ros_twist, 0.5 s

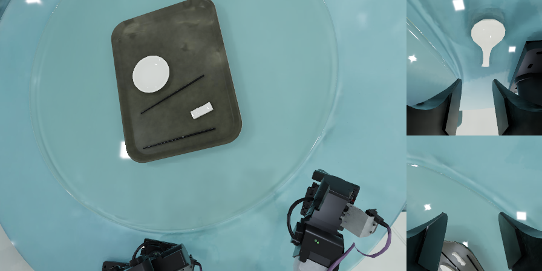R 315 -347 115, 38 -36 -85, -85 22 -48, 69. L 97 143 32, 6 20 -98, -99 15 -3, 41. Camera 304 -209 909, 17 22 -96, 4 -98 -21

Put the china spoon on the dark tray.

right_twist: {linear: {x: 0.000, y: 0.000, z: 0.000}, angular: {x: 0.00, y: 0.00, z: 0.00}}
right_gripper: {position: 0.069}
left_twist: {linear: {x: 0.002, y: -0.001, z: -0.005}, angular: {x: -0.01, y: -0.01, z: 0.00}}
left_gripper: {position: 0.042}
